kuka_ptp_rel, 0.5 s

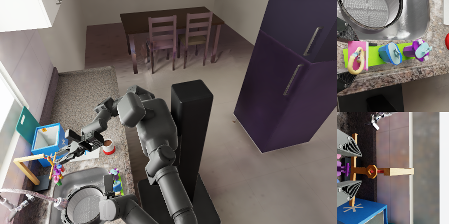R joints -46 -36 56 -130 -88 25 -90, 512 -73 230, 91 -3 -42, -3 -100 1, 46. L joints 58 84 46 -151 29 39 -52, 241 181 107, -3 -50 -86, -100 8 -1, 47. Camera 96 690 1164, -19 -70 -69, -96 26 0

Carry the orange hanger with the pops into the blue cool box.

R: GRIP(45.0)
L: PTP_REL {A1 0.34, A2 -0.53, A3 -0.10, A4 -0.30, A5 -0.70, A6 -0.06, A7 -0.22}
L: GRIP(1.2)
